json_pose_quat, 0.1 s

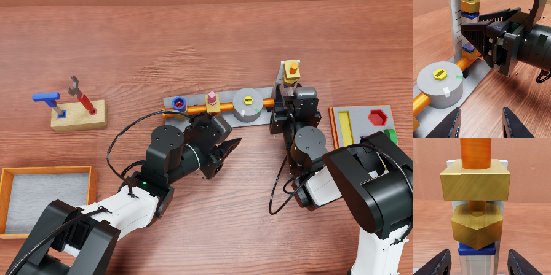R 434 -138 109, 99 5 -9, 5 -100 1, 43. L 323 -1 126, 52 -78 -35, -82 -57 7, 32. Camera 37 41 896, 35 1 -94, -3 -100 -2
{"right": {"position": [0.434, -0.138, 0.109], "rotation": [0.015, -0.739, -0.021, -0.673], "gripper": 0.043}, "left": {"position": [0.323, -0.001, 0.126], "rotation": [0.288, 0.736, -0.364, 0.493], "gripper": 0.032}}

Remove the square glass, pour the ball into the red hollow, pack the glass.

{"right": {"position": [0.435, -0.138, 0.102], "rotation": [0.016, -0.745, -0.025, -0.667], "gripper": 0.042}, "left": {"gripper": 0.033}}
